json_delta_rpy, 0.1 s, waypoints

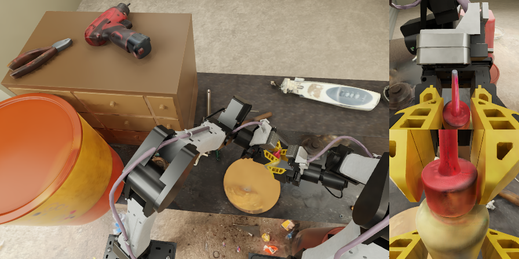R 307 -175 127, 32 89 -33, 94 -33 1, 41. L 309 -168 187, -33 -91 -23, -94 34 0, 23. Camera 69 8 811, 43 11 -89, 12 -99 -7

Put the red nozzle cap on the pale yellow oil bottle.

{"right": {"position": {"x": 2.5, "y": 0.3, "z": 5.3}, "rotation": {"roll": 2.2, "pitch": 0.0, "yaw": -0.6}, "grip": 0.33}, "left": {"position": {"x": -0.4, "y": -3.4, "z": -6.7}, "rotation": {"roll": 0.6, "pitch": -0.7, "yaw": 0.0}, "grip": 0.18}}
